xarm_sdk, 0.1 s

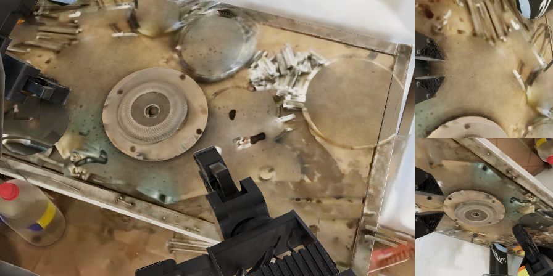R 285 -77 98, 61 53 -59, 44 39 81, 23. L 364 218 17, 38 -8 -92, -23 -97 -1, 24. Camera 66 -184 700, 38 18 -91, 32 -94 -5
right.set_servo_cartesian([284.9, -77.0, 97.5, 126.3, 0.1, 131.2])
right.set_gripper_position(193)
left.set_servo_cartesian([364.1, 217.7, 16.9, -179.6, -22.7, -13.6])
left.set_gripper_position(196)

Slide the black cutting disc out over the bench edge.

right.set_servo_cartesian([284.7, -77.0, 97.4, 126.4, 0.1, 131.2])
right.set_gripper_position(201)
left.set_servo_cartesian([335.3, 225.7, 13.0, -179.3, -22.0, -14.0])
left.set_gripper_position(188)
